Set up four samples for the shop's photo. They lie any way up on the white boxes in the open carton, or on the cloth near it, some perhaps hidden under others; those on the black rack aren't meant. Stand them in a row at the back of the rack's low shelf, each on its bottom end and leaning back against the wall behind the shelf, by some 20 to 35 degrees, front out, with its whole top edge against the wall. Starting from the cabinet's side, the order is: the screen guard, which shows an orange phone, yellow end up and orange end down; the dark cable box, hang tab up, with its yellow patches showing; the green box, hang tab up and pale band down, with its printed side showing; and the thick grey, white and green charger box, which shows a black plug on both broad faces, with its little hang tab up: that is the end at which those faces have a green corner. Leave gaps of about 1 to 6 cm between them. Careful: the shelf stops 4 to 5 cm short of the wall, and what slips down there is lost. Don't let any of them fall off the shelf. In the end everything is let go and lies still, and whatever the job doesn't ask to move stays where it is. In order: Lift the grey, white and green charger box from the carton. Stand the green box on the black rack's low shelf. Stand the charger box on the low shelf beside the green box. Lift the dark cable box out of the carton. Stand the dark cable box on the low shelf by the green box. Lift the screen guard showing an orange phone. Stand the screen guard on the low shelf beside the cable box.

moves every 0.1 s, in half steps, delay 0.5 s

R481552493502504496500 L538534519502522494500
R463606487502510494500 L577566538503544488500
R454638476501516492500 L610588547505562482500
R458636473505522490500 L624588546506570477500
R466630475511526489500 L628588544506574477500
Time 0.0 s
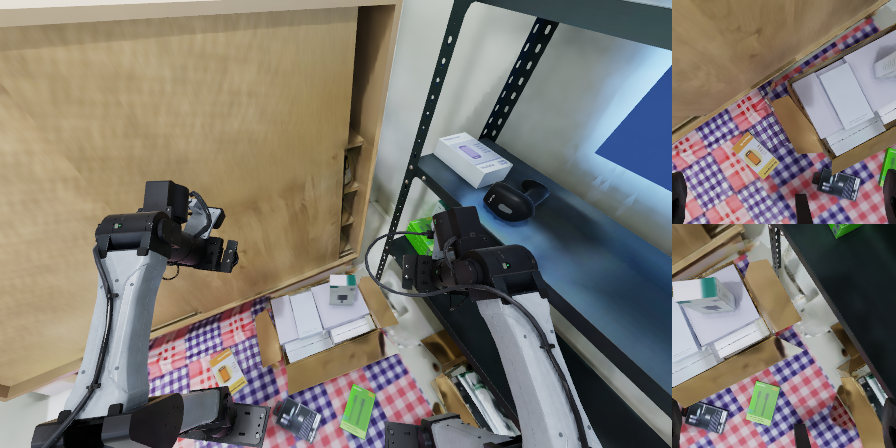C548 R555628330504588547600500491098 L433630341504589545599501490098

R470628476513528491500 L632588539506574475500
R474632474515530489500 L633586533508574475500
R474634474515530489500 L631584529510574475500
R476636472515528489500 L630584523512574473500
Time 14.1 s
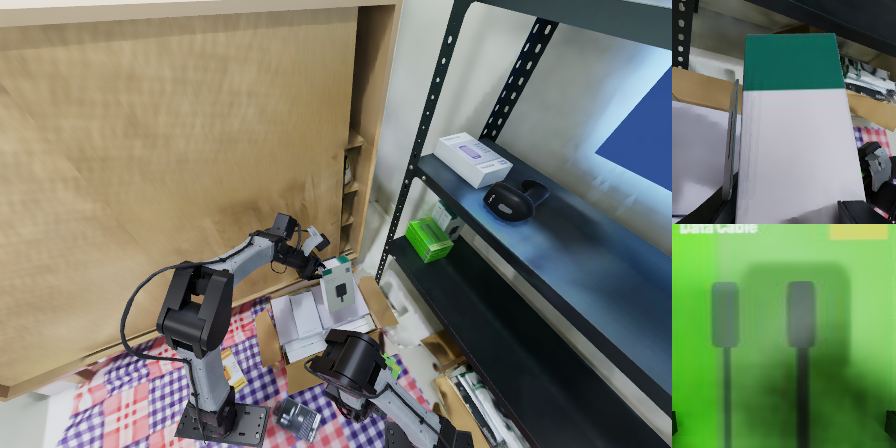C548 R543744302541581543581489443088 L499671359580559504541450424038

R602372570519510468500 L505462512511502491500
R612376563517510468500 L505462512513502491500
R617380555516510469500 L505462512513502493500
R624388546512510469500 L505462512513502493500
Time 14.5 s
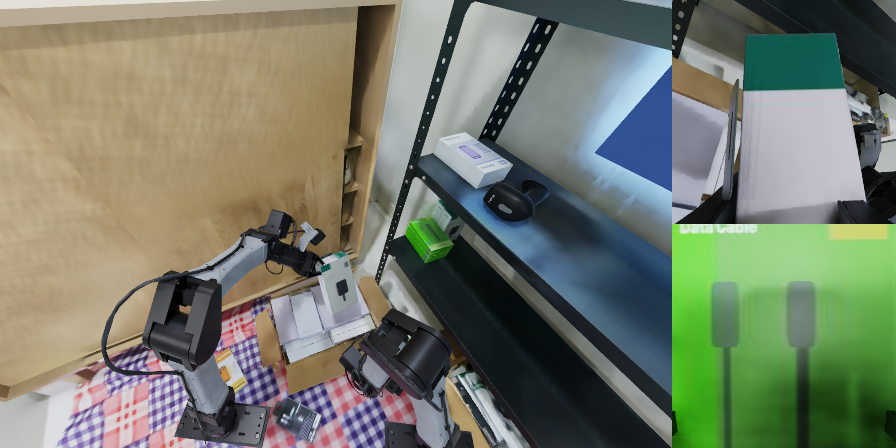C548 R554726313550573546575491434088 L498667358581558505545442432038

R628394540510510469500 L505464510511502493500
R633408527505510467500 L505464510511502493500
R634420521502508470500 L505464510511502493500
R640436521498506472500 L505464510511502493500
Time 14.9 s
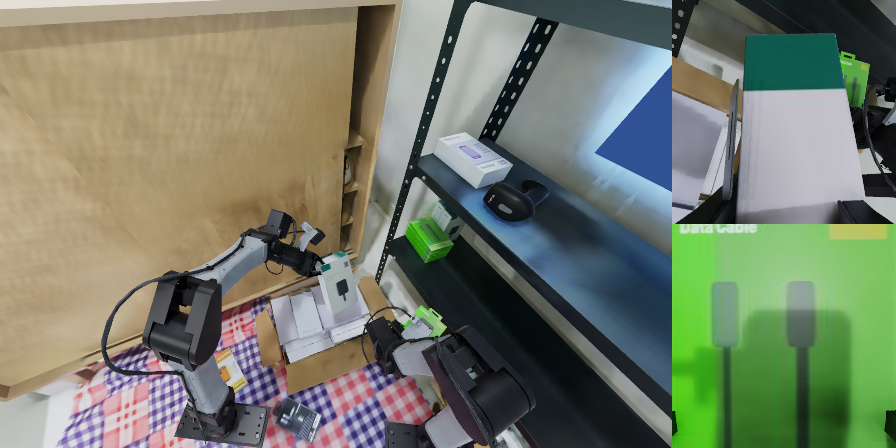C548 R573704326562560550565496424088 L498667358582558505545442432038

R643444526500504474500 L505462510513502493500
R646462524500502476500 L505464510511502493500
R646476524498498478500 L505468510511502493500
R648486522502496478500 L503474510510502495500
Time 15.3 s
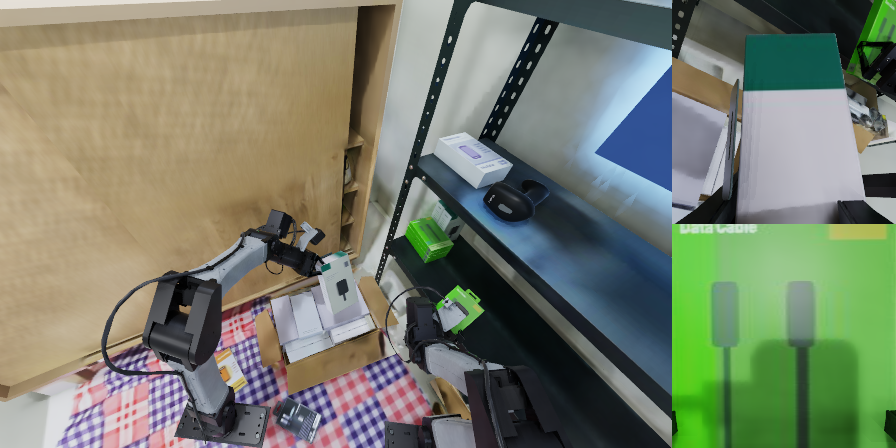C548 R596686333574545550555501417088 L498667358582558505545442432038

R648492522504494478500 L503474510510502495500
R648504518504492476500 L503476510510500495500
R650510516508492475500 L503476510508500495500
R644516514508490475500 L503476508508502495500
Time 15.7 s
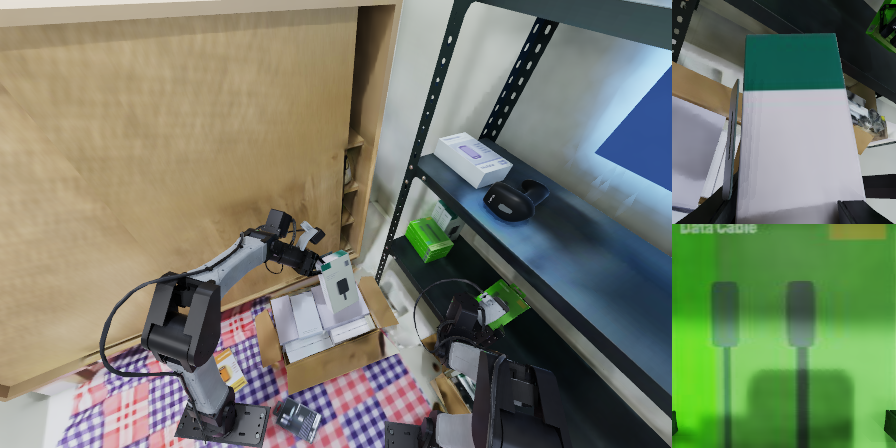C548 R619679333584532544547500412088 L498666358582557505544442432038

R638520515508490477500 L502478506508502497500
R620518522507488481500 L503478508508502497500
R607518527507488483500 L503478508508500497500
R579516532503488490500 L503478508508500497500
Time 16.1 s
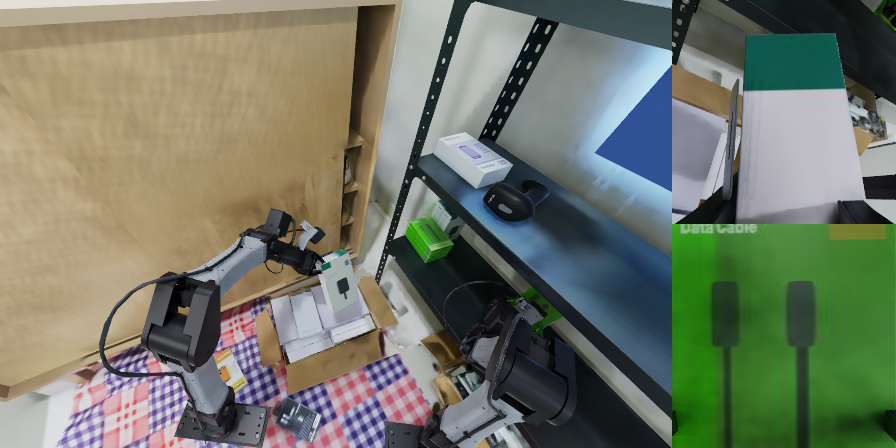C548 R646678332590518541542500409088 L498666358583556506544442431038

R559522531502490498500 L503478508508502497500
R536522529498492502500 L503478508508502497500
R526524524498494506500 L503478508508502497500
R517516517498494504500 L503478508508502497500
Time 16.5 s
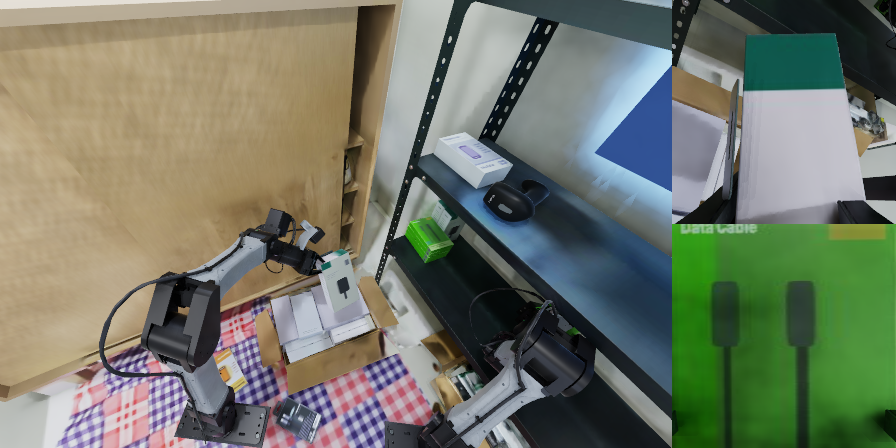C548 R671682331591505541541499409088 L498665358583556506544442431038

R515508511 L503478508508502497500
R509506507 L503478508508502497500
R504506506 L503478508508502497500
R504506506 L503478510508500497500
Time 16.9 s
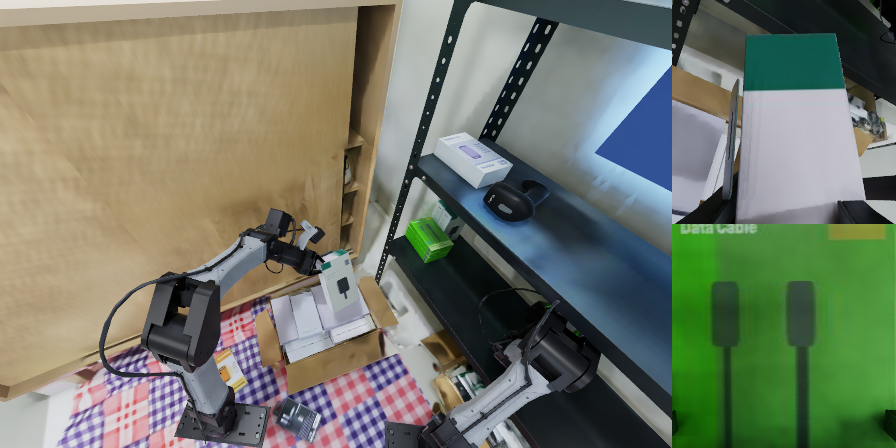C548 R678686334590506543543499410088 L498665358583556506544442431038

R504506506 L503478510508500497500
R504506504 L503480508508502497500
R504506504 L503482508508502497500
R504506504 L503482508508500497500
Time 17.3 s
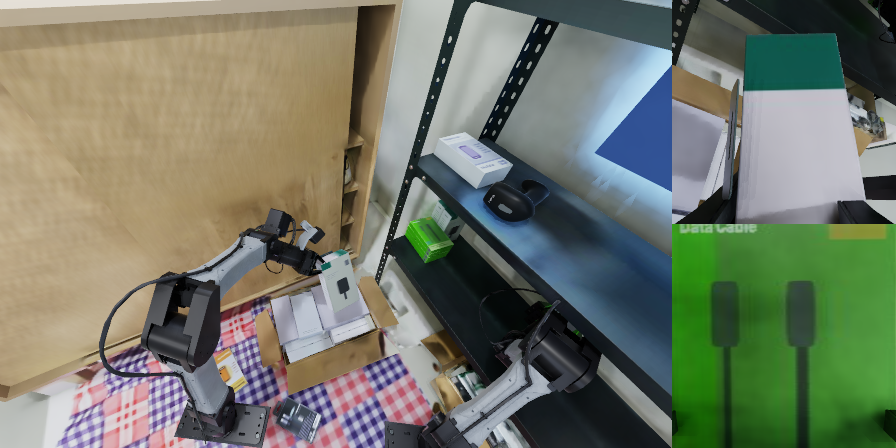C548 R678687334590506544544499410088 L498666358583556505544442431038

R504506504 L500486506506500498500
R506506503 L500486506506500498500
R506506503 L500486506
R506506503 L502486504
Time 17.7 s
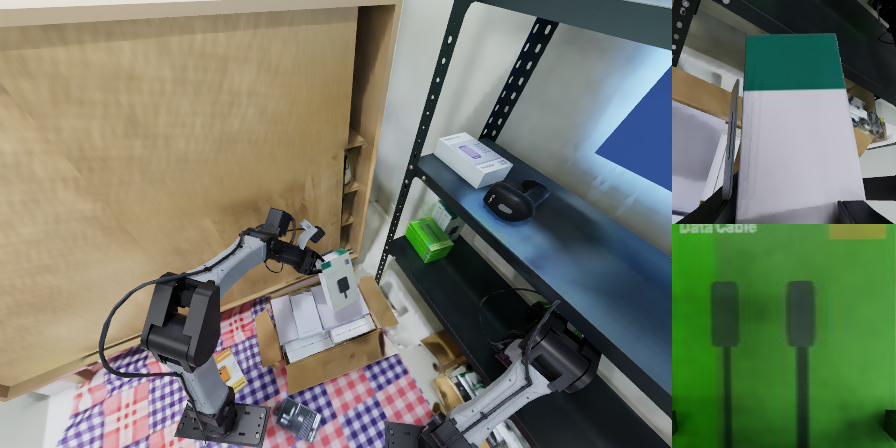C548 R678687334589506544544499410088 L499665359583556506544443431038

R506506503 L502486504
R506506503 L502486504
R506504503 L502488506
R504498504 L502490506
R504496502 L502490504
R504496502 L500490504
R504496502 L500492504
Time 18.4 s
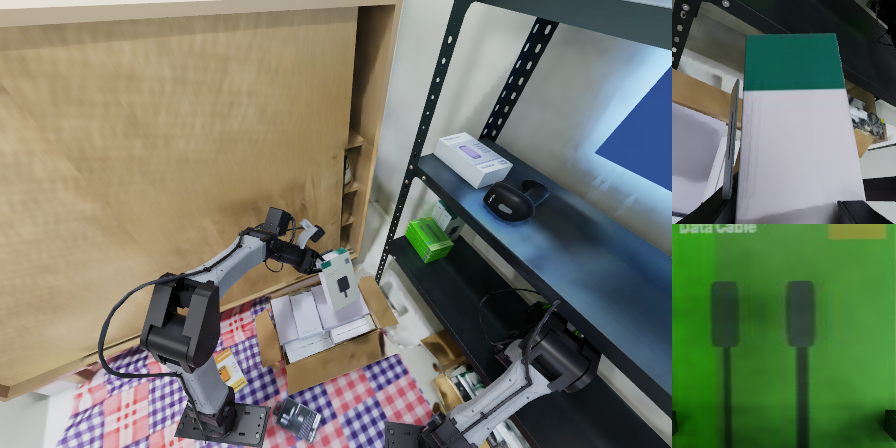C548 R678688334589507545545499411088 L498664359583556506544443430038

R504496502 L502490504
R504496502 L502490504
R504496502 L500492504
R502496502 L500492504
R502496502 L500492504
R502496502 L502490504
R502496502 L500492504
R502500502 L500492504
R502504502 L500492504
R502506502 L500492504
R500508500 L502492504
R500506500 L500492504
R498506500 L500492502
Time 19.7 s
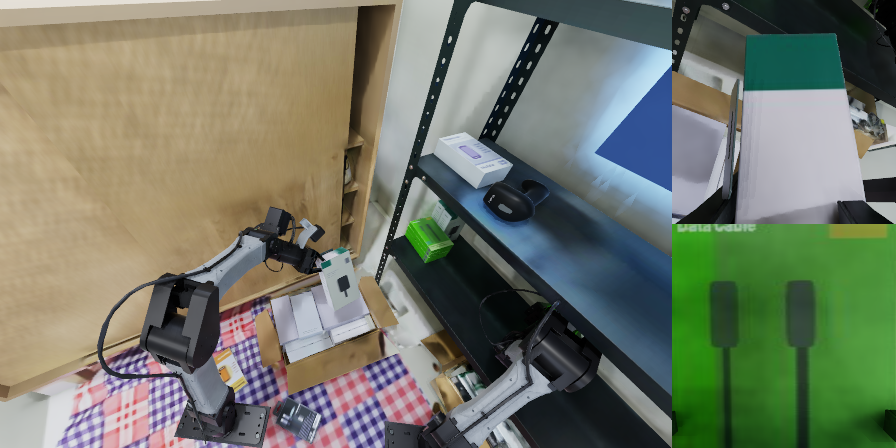C548 R678688334589507545545499411088 L499664359583555507543443430038

R498506500500502502514 L500494502
R498506498500502502511 L500494502
R496504498500500502507 L500496502
R494508498 L502496502
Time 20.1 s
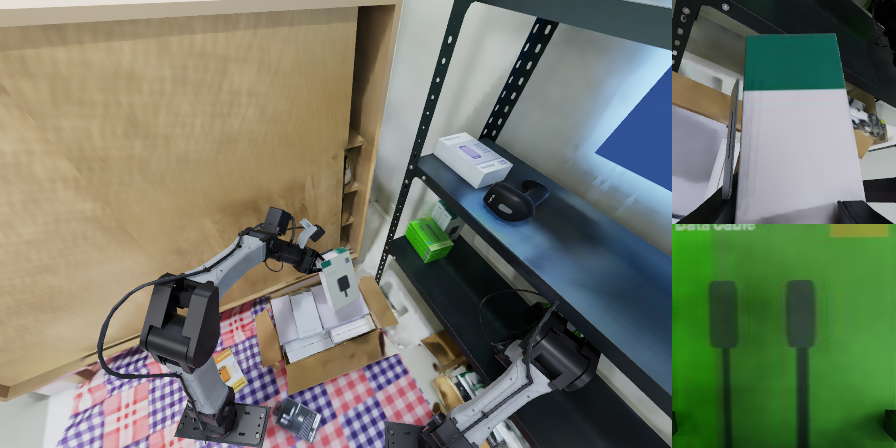C548 R679688335589506545545499411087 L499664359583555507543443430038

R494508498 L500496502
R494508497 L500496502
R494508497 L500496502
R494508497 L500496502
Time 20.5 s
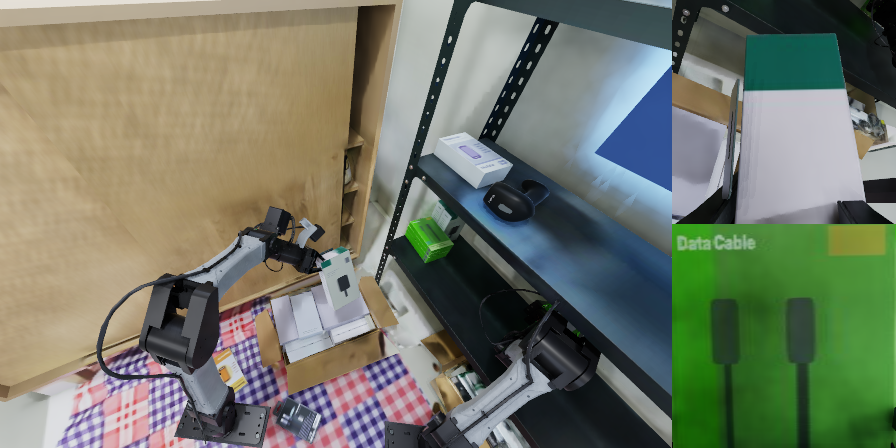C548 R679688335589505545545499411097 L499663359583555507543443430038

R494508497 L500496502
R494508497 L500496502
R494508497 L500496502
R494508497 L502496502
R494508497
R494508498
R496508498
R496504498
R496504500
R496504498
R496504500
R496504500
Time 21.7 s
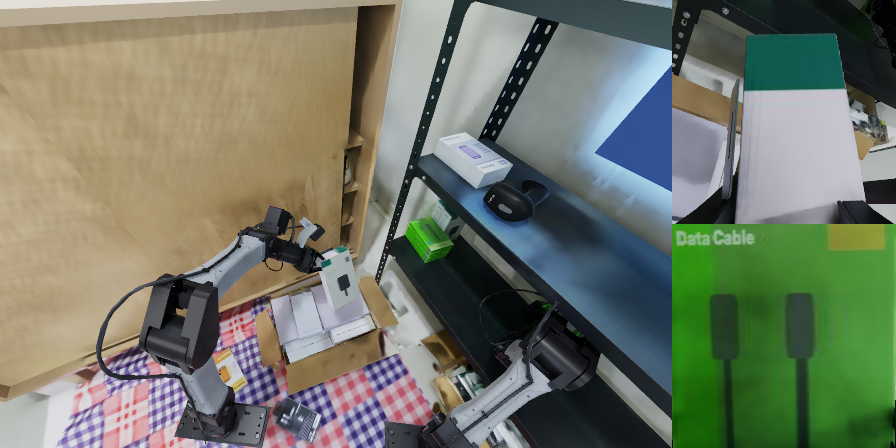C548 R679688335589506545545499411097 L499663359583555507543444429038

R498504500
R498504500
R496504500
R496504500
R498502500
R486484495
R475464488500498500500
R469452486
R473432490505496494500
R453442486504492496500
R430460480502490498500
R403466492496482502500
R386466509492474505500
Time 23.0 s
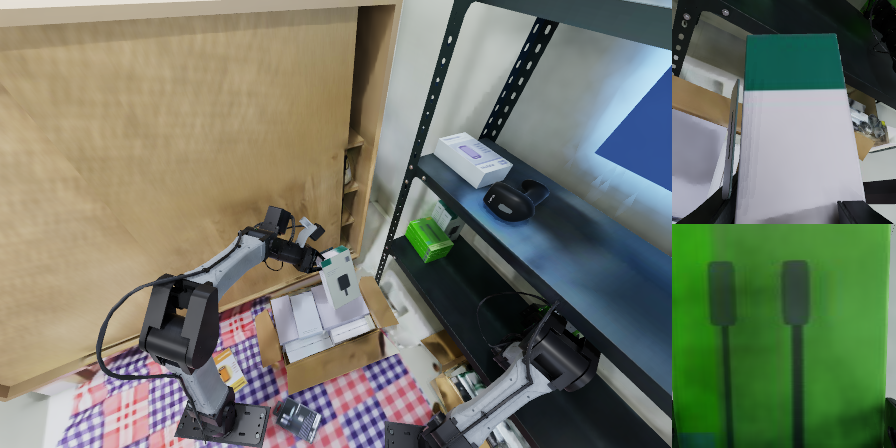C548 R676689332589510545545499411097 L499663359583555507543444429038

R367456539488462505500
R356450556488454503500
R351448562486448501500
R347448565486446499500
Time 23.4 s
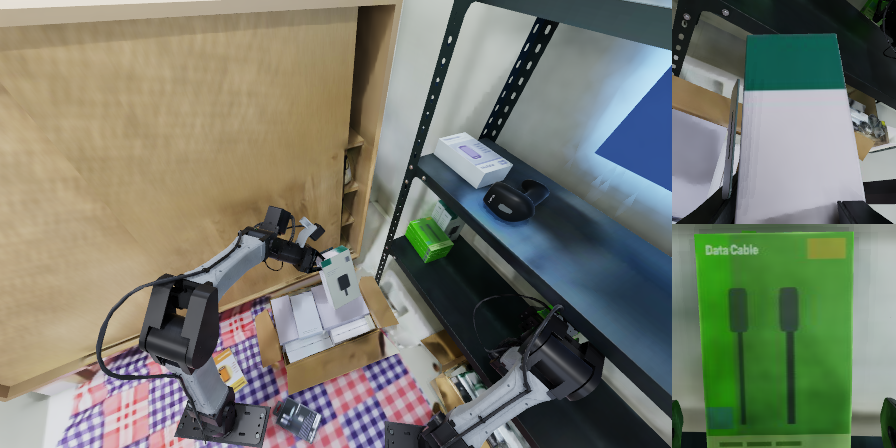C548 R668686328588511546547499412097 L499663359583555507543444429038

R344450561488444499500
R342450557490442497500
R339456547490442497500
R337458543490442497500
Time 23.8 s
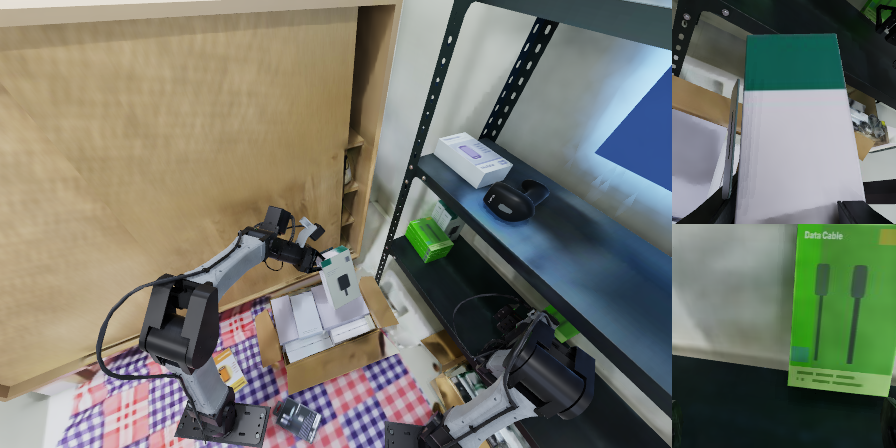C548 R644682333575523562565497424097 L499663359583555507543444429038

R336462533492442497500
R336464527494444497500
R337452523500444496500
R337438523504444496500
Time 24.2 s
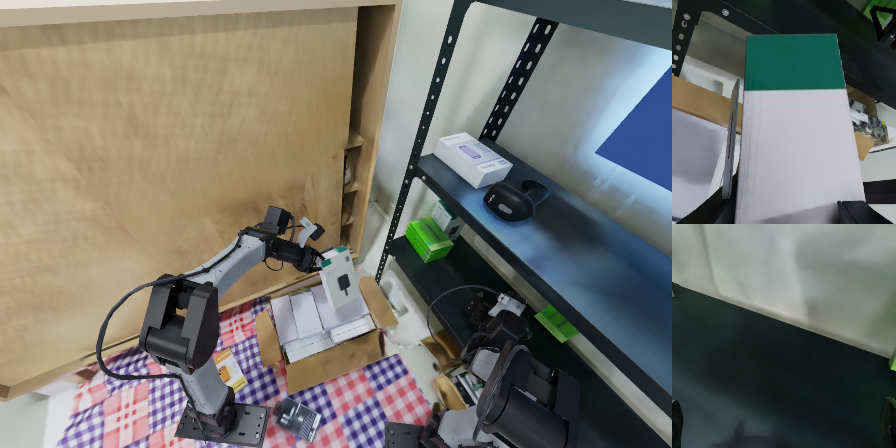C548 R618677342552532579584494446097 L499663359583555507543444429038

R339438515504444498500
R338436511504444498500
R338434505506444498500
R335436499506446500500
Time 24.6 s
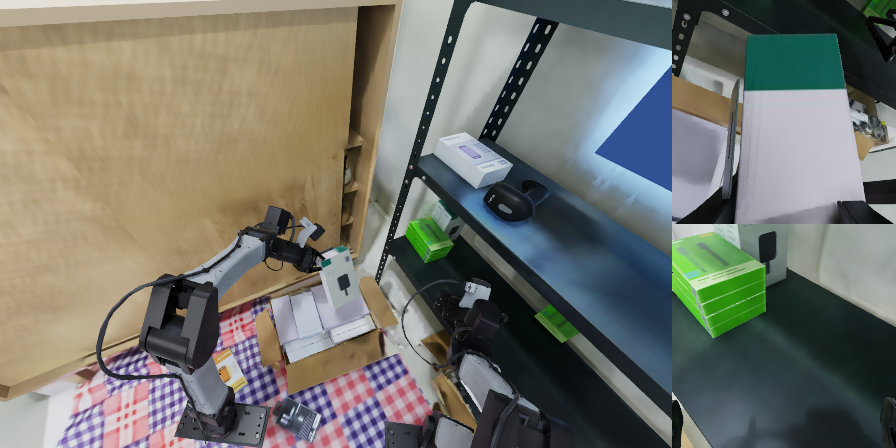C548 R594673346529538588596494471097 L499663359583555507543444429038

R337442493504446500500
R339448489500448502500
R349452490500454502500
R357458496500458504500
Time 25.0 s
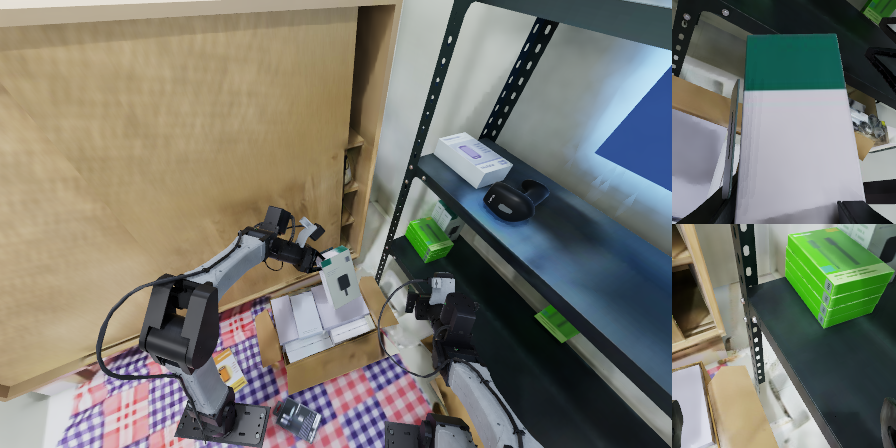C548 R564669347497544590600495506097 L499663359583555507543444429038

R380474504500468504500
R400482510502478504500
R425488520504488504500
R442490527506494503500
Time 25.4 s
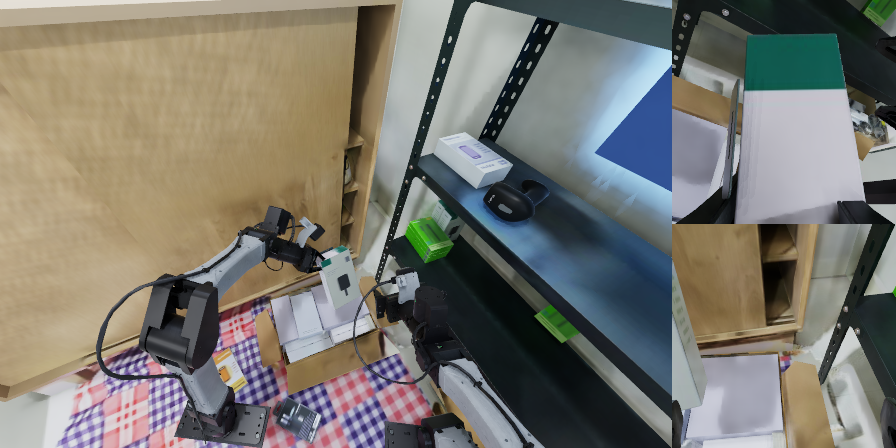C548 R536665345470547583593496536097 L499663359583555507543444429038

R468486523506500503500
R481480514506502503500
R489472511508502503500
R489470509508500503500
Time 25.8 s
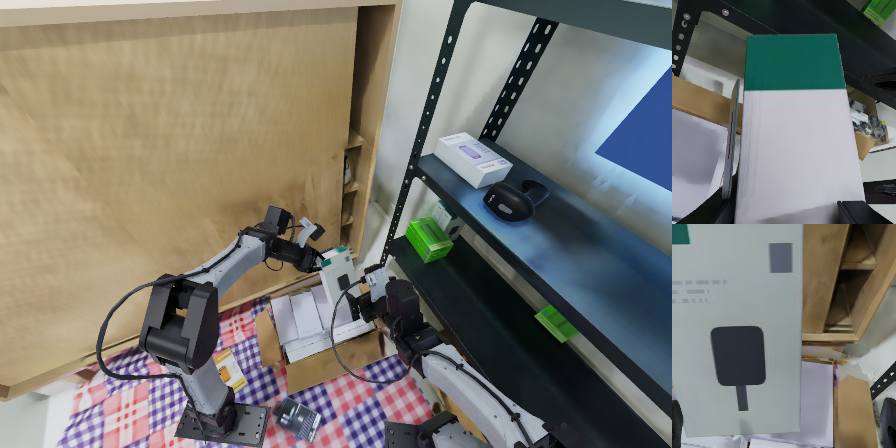C548 R519666344457549576586498551097 L499663359583555508543444429038

R489476509506500502500
R489480509
R489480509
R489478509
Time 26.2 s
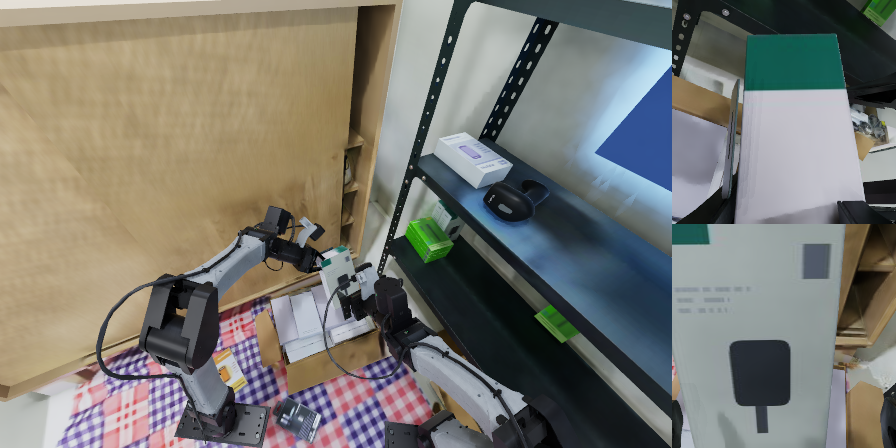C548 R516668346457549576586498550097 L499663359583555508543444429038

R489476507506500502500
R489476507506500502500
R491478507
R493480507
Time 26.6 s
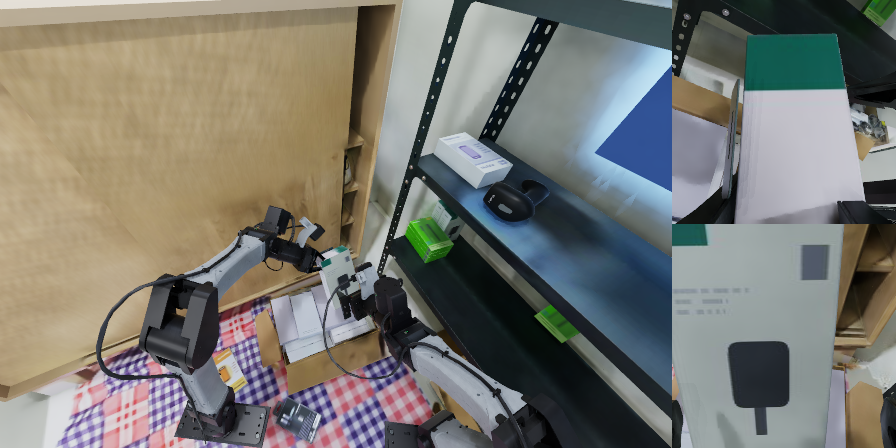C548 R516668346457549576586498550097 L499663359583555508543444429038

R493480507
R495484506
R498490504
R498496500
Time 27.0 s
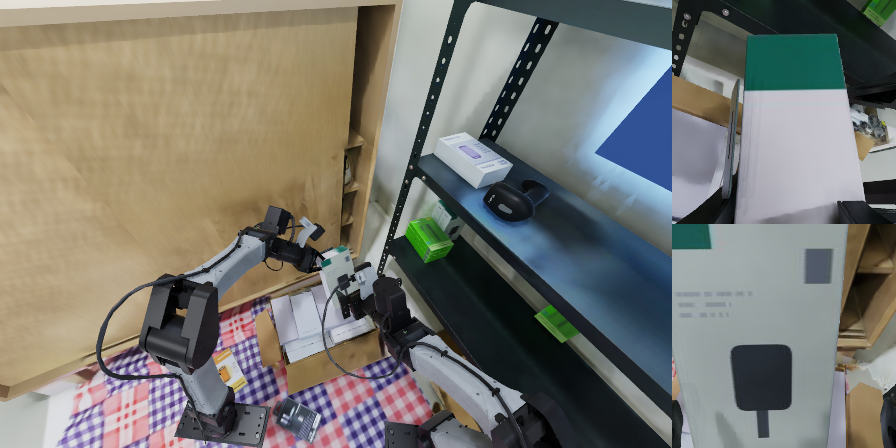C548 R516668347457549576586498550097 L499663359583555508543444429038

hold
hold
hold
hold
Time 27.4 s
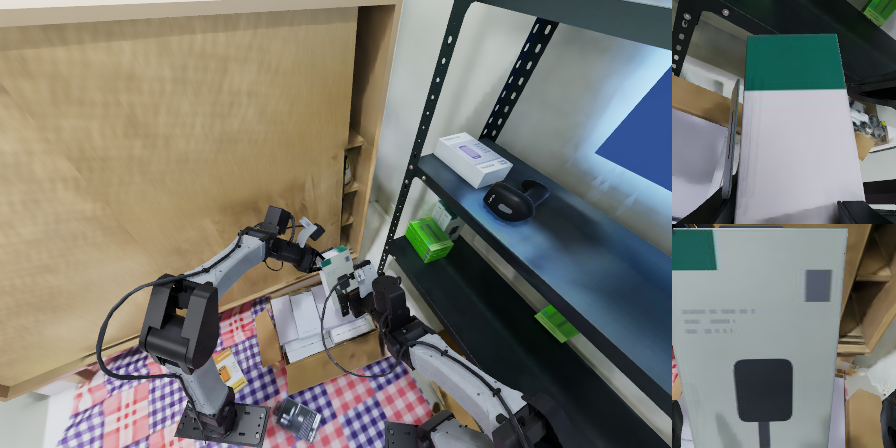C548 R515666347457547577586497550097 L499663359583555508543444429038

R496518494496498500500
R491536489494498498500
R487542489492498501500
R487546487492498499500
R495546492492500499500
R502546496490498499500
R502528500494500498500
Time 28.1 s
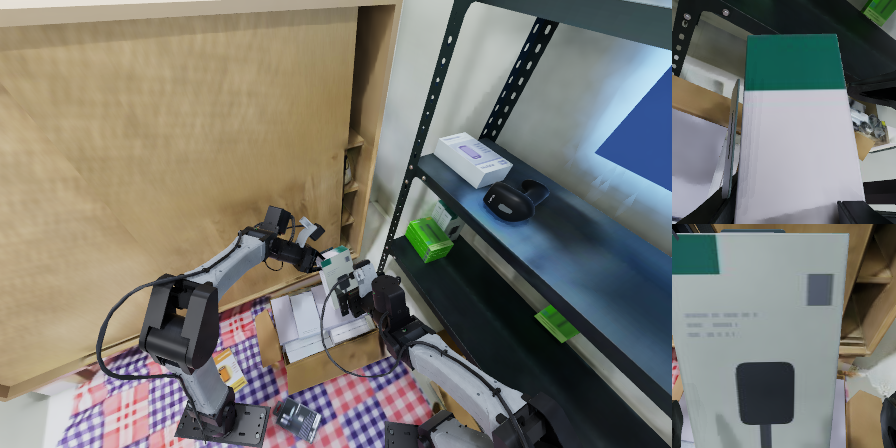C548 R514666348456546577586498550097 L499663359583555508543444429038

R500508502498502500500
hold
hold
hold
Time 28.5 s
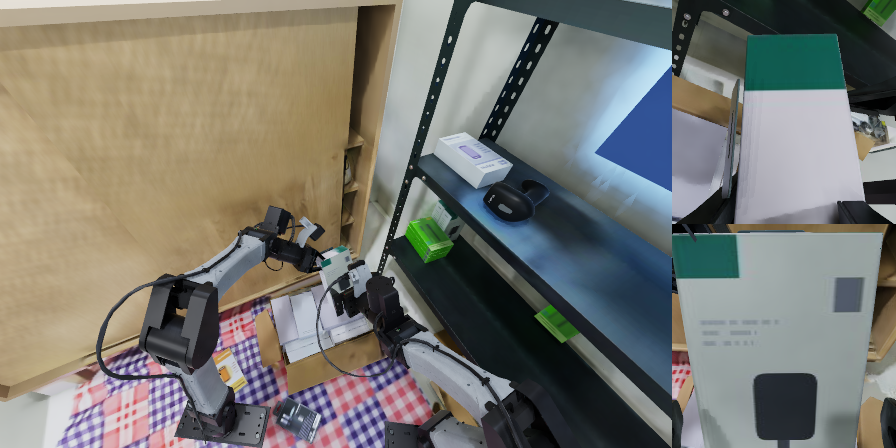C548 R511667348454545576586499552097 L499663359583555508543444429038

hold
hold
hold
R492504501500496500500
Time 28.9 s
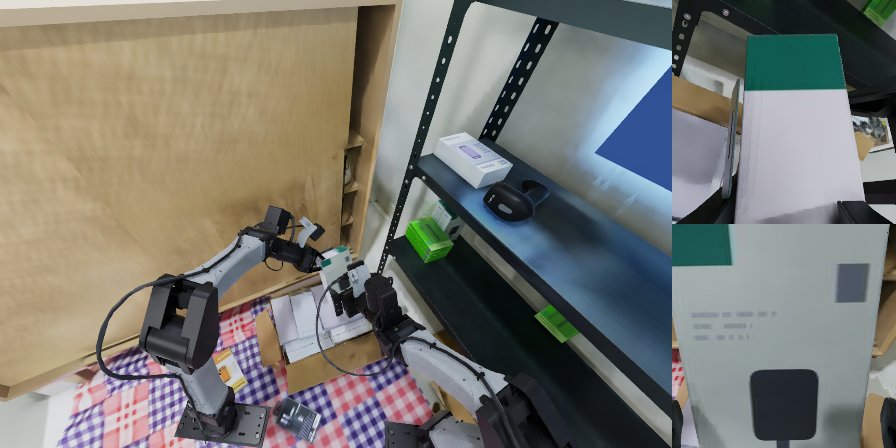C548 R511669349455547576586500551097 L499663359583555508543444429038

R486508501498492502500
R483514507498492502500
R481514514498494502500
R483514517
R483514517
R483516517
R483516517
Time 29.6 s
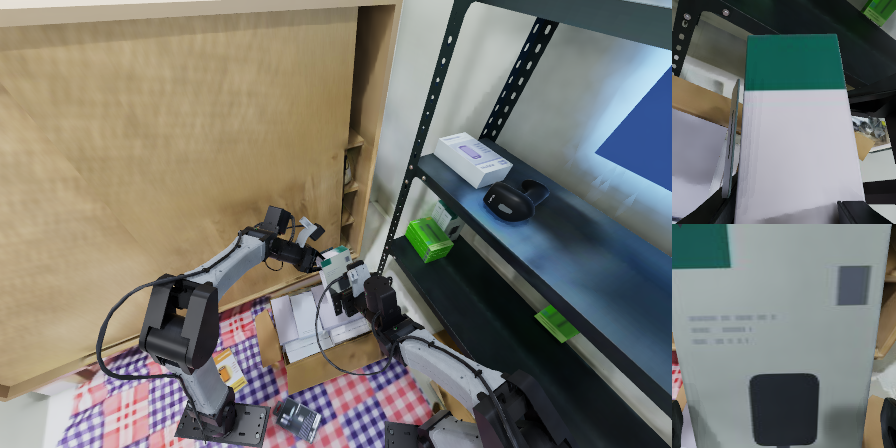C548 R510670350454546576586500551097 L499663359583555508543444429038

R491510511498498500500
R498504506500500498500
R500498504
hold
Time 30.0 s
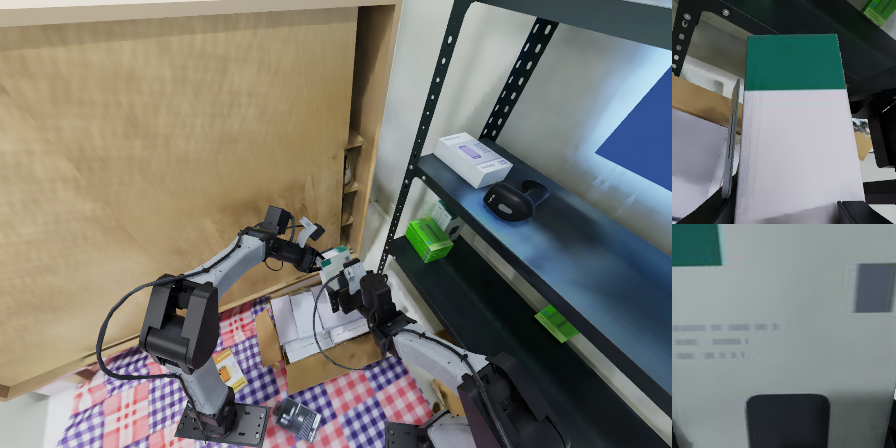C548 R508672353454546576586500552097 L499663359583555508543444429038

hold
hold
R498500502500500500494
R500500502500500500494
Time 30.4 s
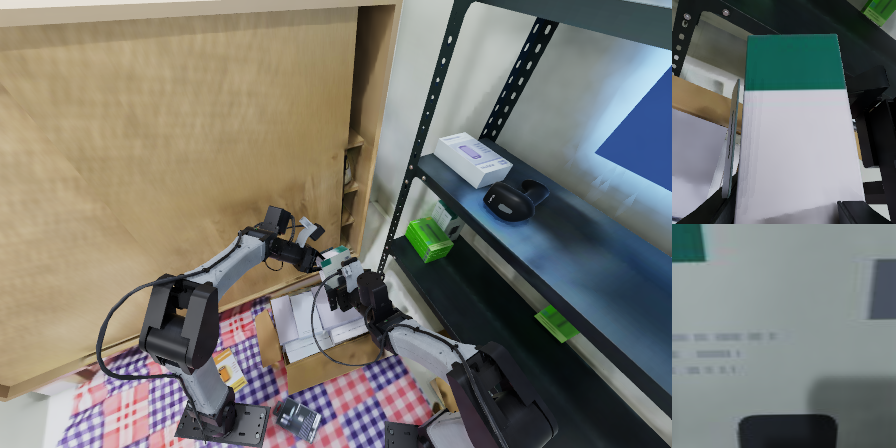C548 R507673354454546576586500552097 L499663359583555508543444429038

R500502500500500498488
R500502500500500498488
R500502500500500500488
R500502500500500500488
R500502500500500498494
R500502500500500498494
R500502500500500500494
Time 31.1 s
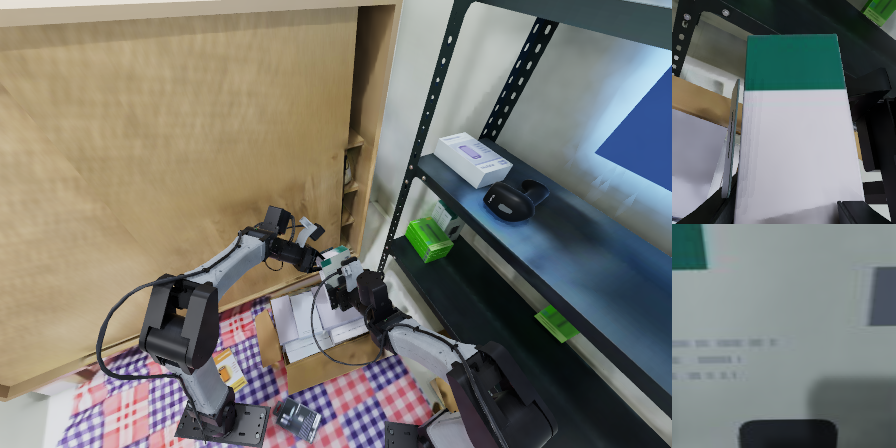C548 R507673355454546576586500552088 L499663359583555508543444429038

R500502500500500500504
hold
hold
L500500500500500500540
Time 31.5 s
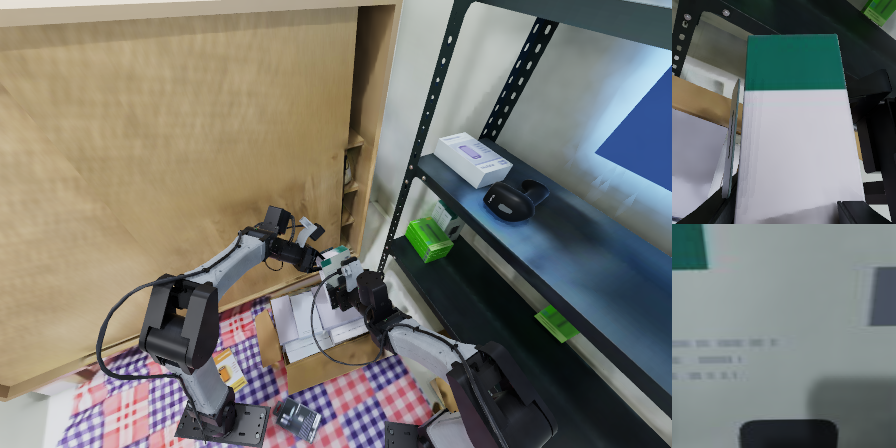C548 R507673355454546576586500552087 L499663359583555508543444429038

L500502500500500500540
L498502500500500500540
R502496500 L498502502500500502522
R500496500 L498504502500500502511
R500496500 L498506500
R500496500 L498508498
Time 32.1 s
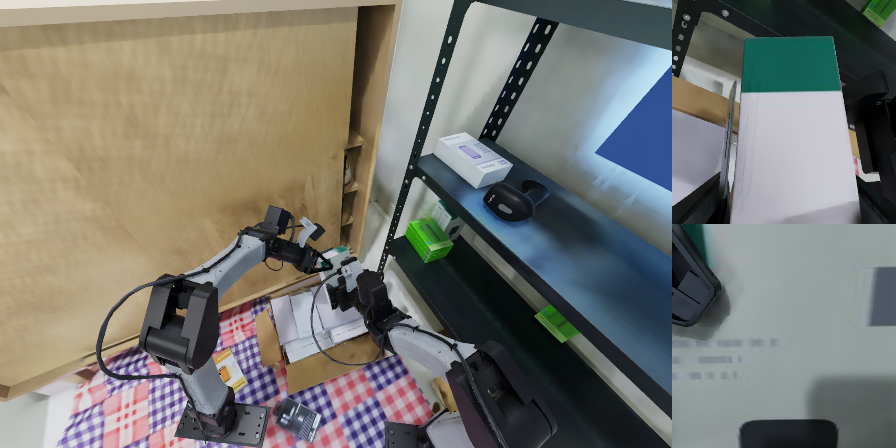C548 R507674355454546576586500552087 L499662359584554507543444429066

R500496500 L498510498
R500496500 L498510498
R507508493498500498500 L479494494
R513524489 L459480487
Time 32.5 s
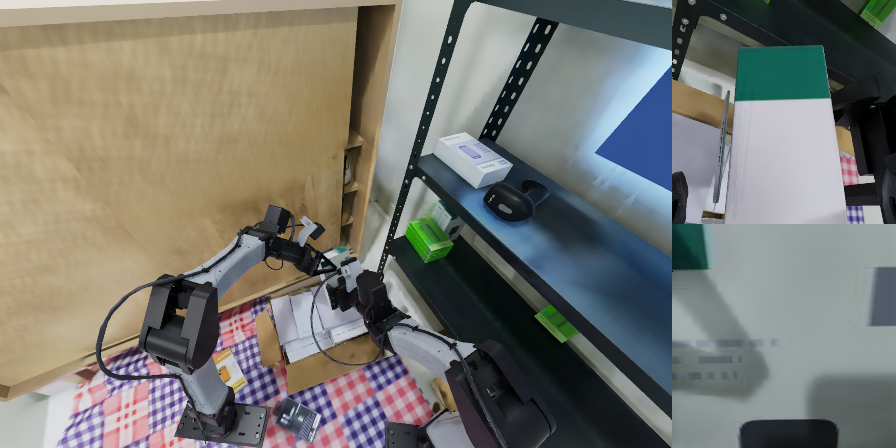C548 R507674355454547576586500552088 L499662360584554508542444429097

R517524489 L445468490
R521528488494500497500 L442462499508500501500
R523516488496500498500 L434462497508502501500
R527502492500500500500 L425464494506504502500
R570504494500510500500 L435520471507512507500
R606498499502520500500 L452576448509518511500
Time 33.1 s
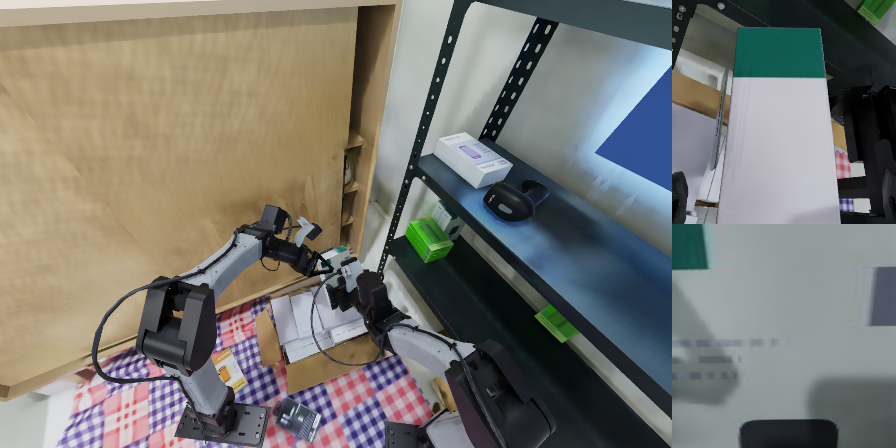C548 R507674354454545576586500552088 L494659357584555506543441432097

R642500498500528500500 L468630426509526517500
R654504493500532498500 L473658416508526523500
R657508485498534498500 L475664414510528527500
R655512477498534498500 L474664406508528529500
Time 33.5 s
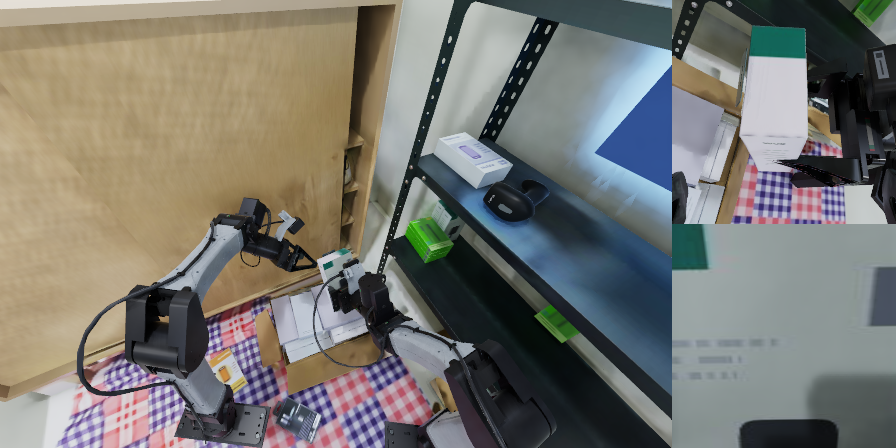C548 R509676354455547576586501551088 L484653356583555506544440433097

R652508474500534498500 L478668397505530532500
R650508468500534498500 L481674389501534534500
R651508462502536498500 L485670385499536536500
R653508457502536498500 L484668381499536536500
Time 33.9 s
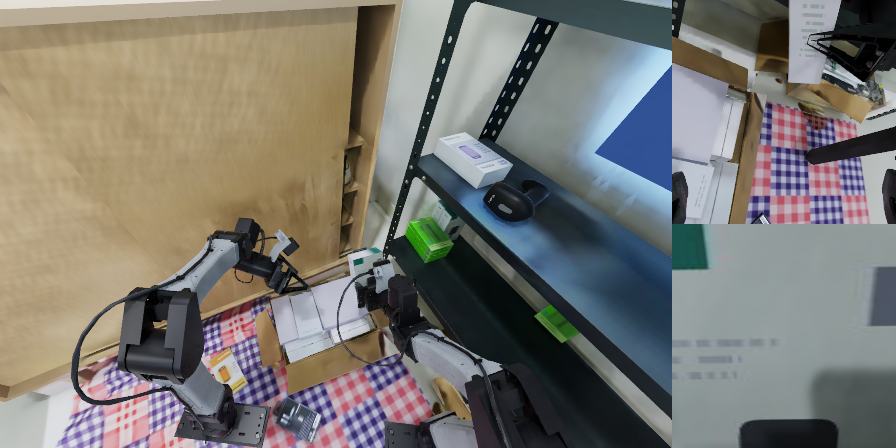C548 R536675356473546585595501530088 L480671345580560500539448424097

R651506452502538496500 L488670375495536541500
R645496452506536496500 L487666369494536545500
R638502447504536496500 L487662367496536548500
R636512441502536498500 L483658365496536550500
